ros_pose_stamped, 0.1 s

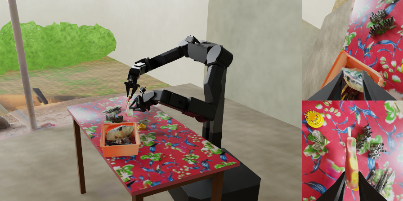R 496 -87 154, 33 30 -90, 87 -47 16, 21. L 549 158 166, 66 -54 -53, -74 -32 -59, 31. Camera 993 1686 795, -32 -88 -34, -94 34 0
right_pose: {position: {x: 0.4964, y: -0.0870, z: 0.1537}, orientation: {x: -0.827, y: -0.515, z: -0.223, w: 0.041}}
right_gripper: {position: 0.0209}
left_pose: {position: {x: 0.5486, y: 0.1580, z: 0.1660}, orientation: {x: -0.652, y: 0.584, z: -0.484, w: 0.022}}
left_gripper: {position: 0.0314}

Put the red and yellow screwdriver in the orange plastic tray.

right_pose: {position: {x: 0.4885, y: -0.0535, z: 0.1662}, orientation: {x: -0.766, y: -0.601, z: -0.219, w: 0.060}}
right_gripper: {position: 0.0000}
left_pose: {position: {x: 0.5002, y: 0.0959, z: 0.1743}, orientation: {x: -0.538, y: 0.671, z: -0.510, w: 0.029}}
left_gripper: {position: 0.0360}
